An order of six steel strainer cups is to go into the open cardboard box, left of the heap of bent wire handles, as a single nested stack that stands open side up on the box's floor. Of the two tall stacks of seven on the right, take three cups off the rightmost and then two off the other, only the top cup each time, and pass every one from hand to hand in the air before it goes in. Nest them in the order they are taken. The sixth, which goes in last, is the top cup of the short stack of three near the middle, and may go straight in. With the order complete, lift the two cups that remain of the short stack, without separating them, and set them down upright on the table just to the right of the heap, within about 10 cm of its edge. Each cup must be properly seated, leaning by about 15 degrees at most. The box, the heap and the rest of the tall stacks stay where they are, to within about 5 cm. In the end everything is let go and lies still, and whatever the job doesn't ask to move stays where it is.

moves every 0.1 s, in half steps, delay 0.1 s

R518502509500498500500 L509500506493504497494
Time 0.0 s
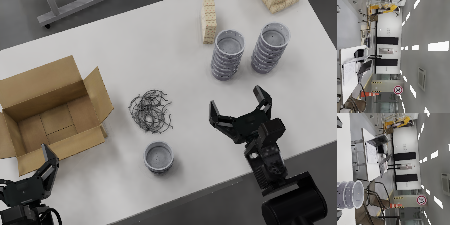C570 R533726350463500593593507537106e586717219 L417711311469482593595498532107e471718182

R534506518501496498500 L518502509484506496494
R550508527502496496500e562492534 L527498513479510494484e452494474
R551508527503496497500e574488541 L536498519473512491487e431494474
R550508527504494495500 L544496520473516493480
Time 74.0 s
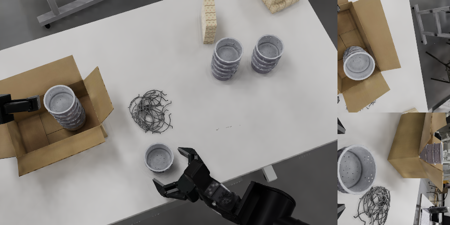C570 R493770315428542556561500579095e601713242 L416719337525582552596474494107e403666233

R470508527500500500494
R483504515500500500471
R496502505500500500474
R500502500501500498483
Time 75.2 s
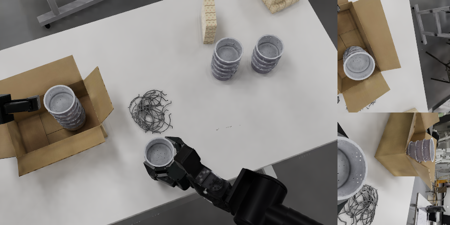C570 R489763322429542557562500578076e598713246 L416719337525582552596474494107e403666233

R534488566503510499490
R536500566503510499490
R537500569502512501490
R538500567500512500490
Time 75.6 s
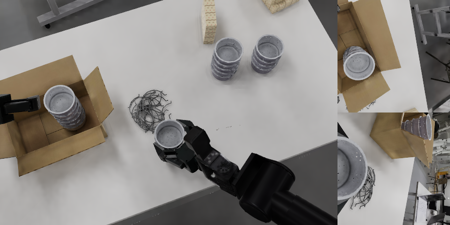C570 R496761334434542562568500573076e599712249 L416719337525582552596474494107e403666233

R534498566500510500490
R535496568502510501490
R535498568502512501490e484502513
R531498562502510501490e482502512
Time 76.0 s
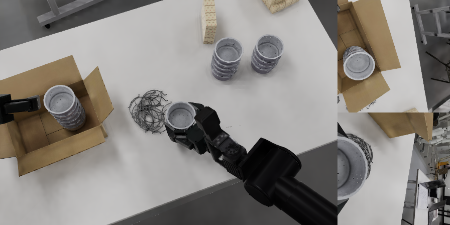C570 R504762347438542566573499568076e597712253 L416719337525582552596474494107e403666233

R525498551501508503490
R523496544502508501490
R512496524
R509496521500504500490
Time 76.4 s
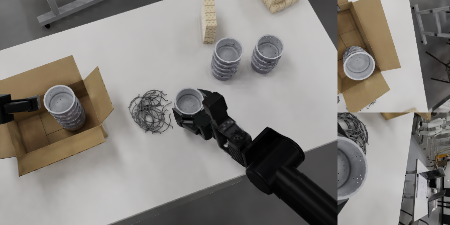C570 R509762356442542570577499564076e595712255 L416719337525582552596474494107e403666233

R511498522
R510496523501504503490
R508496518
R507498516
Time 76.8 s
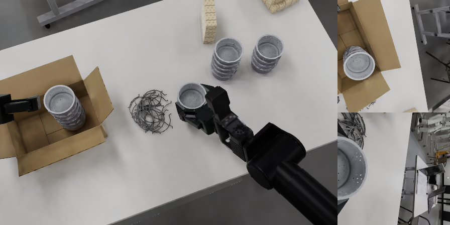C570 R510762360444542571578500562076e594712256 L416719337525582552596474494107e403666233

R508496518500502500490
R508496516
R507496516500504500490
R504498510
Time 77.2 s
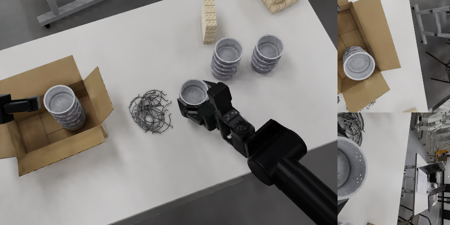C570 R512762363445542572579500561076e594711258 L416719337525582552596474494107e403666233

R500496504
hold
hold
R499496502
R499496502
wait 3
R499516502
R500534500
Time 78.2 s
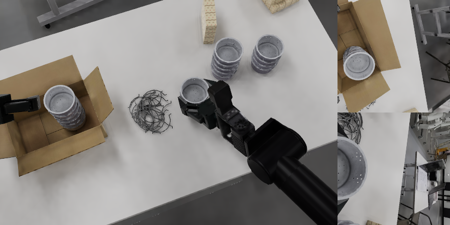C570 R512762364445542572580500560076e593711258 L416719337525582552596474494107e403666233

R501540498
R499534497
R500524500
R501522498
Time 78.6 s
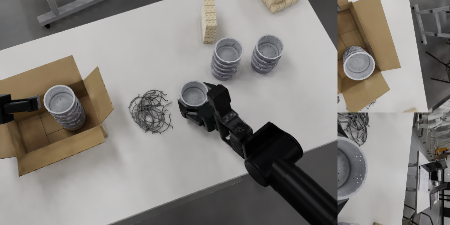C570 R512769364445542572580500560076e590712258 L416719337525582552596474494107e403666233

R500514500500498500522
R498506499500498500522
R500500500501500498517
R499502497501500498505
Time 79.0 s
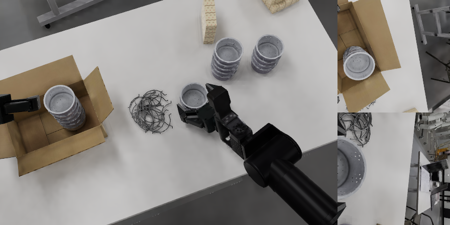C570 R512771364445542572580500561095e589712259 L416719337525582552596474494107e403666233

R499502497
R501504498
R501504498
R510486487
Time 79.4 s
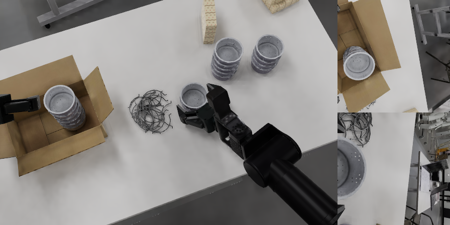C570 R512771364445542572579500561097e590712258 L416719337525582552596474494107e403666233

R517466474
R530450463500500500506
R536438454500500500506
R537436452500500500507
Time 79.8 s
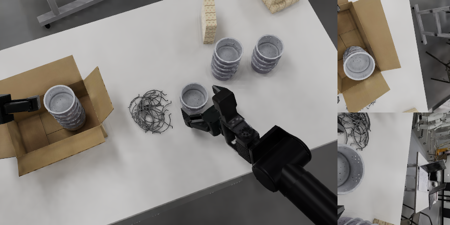C570 R516763359445542572580499561100e597711254 L416719337525582552596474494107e403666233

R533440455
R519468473
R508492490
R503502497
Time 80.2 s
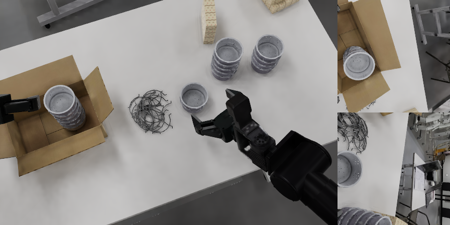C570 R521753352445542572579499561105e607709249 L416719337525582552596474494107e403666233

hold
hold
hold
hold
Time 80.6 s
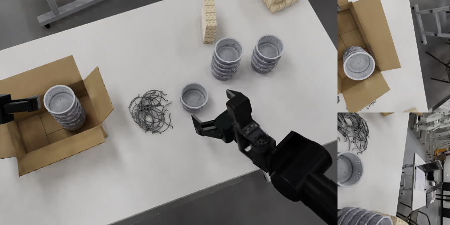C570 R521753352445542572579499561105e608709249 L416719337525582552596474494107e403666233

hold
hold
hold
hold
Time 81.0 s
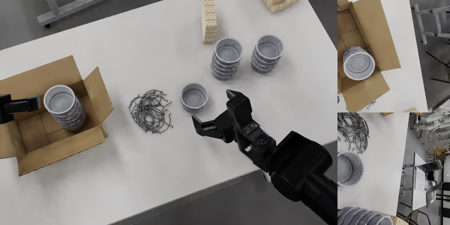C570 R521753352445542572579499561105e608709249 L416719337525582552596474494107e403666233

hold
hold
hold
hold
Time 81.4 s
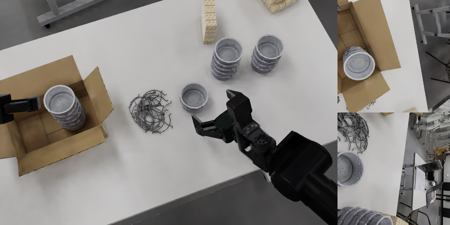C570 R521753352445542572579499561105e608709249 L416719337525582552596474494107e403666233

hold
hold
hold
hold
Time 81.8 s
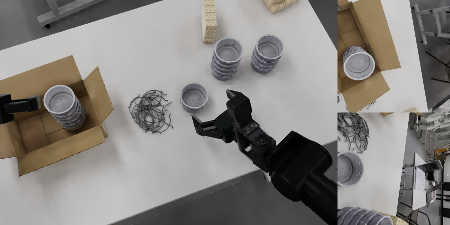C570 R521753352445542572579499561105e608709249 L416719337525582552596474494107e403666233

done
